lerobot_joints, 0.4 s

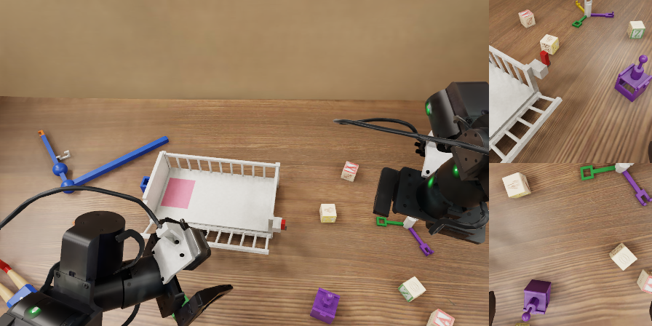R joints 5 81 81 -77 0 21, 279 -225 218, 23 3 -97, -26 -96 -9, 91. L joints -18 46 26 -16 36 26, 215 76 174, 44 -77 -47, -87 -48 -3, 91. Camera 7 -5 703, 60 6 -80, 5 -100 -4
{"right_j1.pos": 5.4, "right_j2.pos": 80.6, "right_j3.pos": 80.7, "right_j4.pos": -76.5, "right_j5.pos": -0.3, "right_j6.pos": 20.6, "right_grip.pos": 100, "left_j1.pos": -17.9, "left_j2.pos": 46.2, "left_j3.pos": 25.9, "left_j4.pos": -15.9, "left_j5.pos": 36.2, "left_j6.pos": 25.6, "left_grip.pos": 100}

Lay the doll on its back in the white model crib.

{"right_j1.pos": -1.5, "right_j2.pos": 90.3, "right_j3.pos": 87.7, "right_j4.pos": -79.8, "right_j5.pos": -1.2, "right_j6.pos": 29.0, "right_grip.pos": 100, "left_j1.pos": -20.4, "left_j2.pos": 40.3, "left_j3.pos": 22.3, "left_j4.pos": -18.8, "left_j5.pos": 32.0, "left_j6.pos": 22.0, "left_grip.pos": 100}
